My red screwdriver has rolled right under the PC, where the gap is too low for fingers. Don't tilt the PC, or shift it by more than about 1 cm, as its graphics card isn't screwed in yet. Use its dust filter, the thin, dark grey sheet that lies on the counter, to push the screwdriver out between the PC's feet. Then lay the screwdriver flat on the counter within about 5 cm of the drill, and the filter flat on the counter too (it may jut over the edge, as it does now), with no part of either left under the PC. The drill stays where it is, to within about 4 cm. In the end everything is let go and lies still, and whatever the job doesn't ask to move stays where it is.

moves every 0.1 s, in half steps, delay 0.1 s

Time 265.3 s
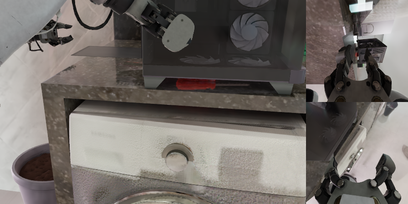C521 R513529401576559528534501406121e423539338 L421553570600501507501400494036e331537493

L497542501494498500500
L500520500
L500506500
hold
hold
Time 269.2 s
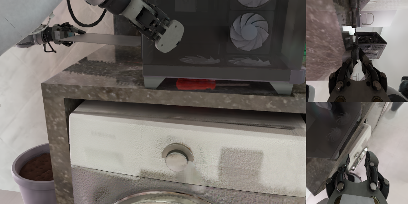C521 R509530403571559538535517408042e419538335 L435551563599500483500400500002e336540505

R455512520547496522500e438524509 L513486425502550501499e485470574
R455514516547498523500 L522490420500550500499e491468581
R451514519548498524500 L527496414499552502499
R453510520549496522500 L539494410499550502499
R453510520551498523500e424526542 L550490410500548500499e537482578
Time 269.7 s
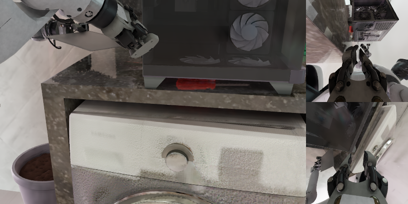C521 R495532410556548568531564430035e401546343 L441547540578500438501400500002e338535524

R454512518550498525500e424518542 L559492410500546500499e546480582
R452516517548496524500 L562498413501542503499
R454514518548498524500 L562496417500538500499
R453514520550498525500 L561494421501536498499e584492554
R454516522550498525500 L551494434500530500499e574484552
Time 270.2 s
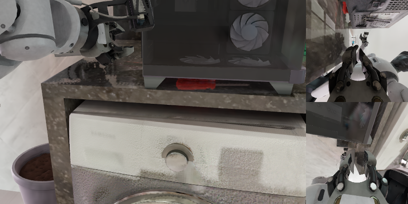C521 R484533416546525585518591463035e385551355 L455546520553500415500400500002e352533538

R454518522548498526500e433492546 L539498447500526500499
R459524531541498521500e442488535 L529498462500518500499
R464532539534498518500 L523496475500512500499e540484525
R478530538519498512500 L512498487500506500499e519474532
R490526530507500505500 L503504499
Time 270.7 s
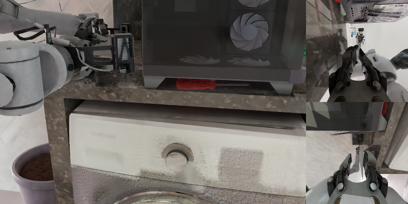C521 R474538423541501591501600498035e371549366 L463544509538500407500400500002e365531545

R496514516
R498506506 Le503492508
Le501492507
hold
hold
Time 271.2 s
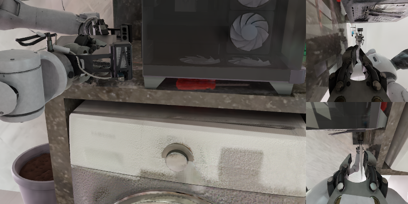C521 R473540426541500591500600500035e369549369 L463545509537500407500400500002e365528548

hold
R500508511
R502518522
R499520534
R498518542
R497508544
